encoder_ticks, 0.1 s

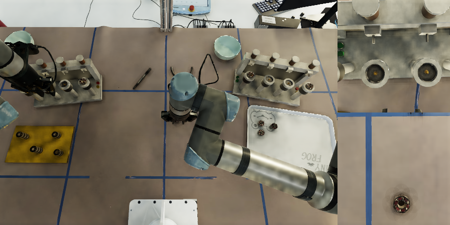R joints 29 -47 87 -90 109 70, 427 -63 62, 0 0 -100, -1 -100 0, 39. L joints -57 -103 -105 -93 -126 -50, 510 447 163, 0 1 -100, 10 -100 -1, 39. Camera 186 -21 802, 35 0 -93, 0 -100 0
2374,1517,3042,1024,3292,2840,39,1405,879,854,993,613,1482,39

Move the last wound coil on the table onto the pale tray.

2372,1517,3040,1026,3290,2841,39,1319,936,884,966,573,1566,40
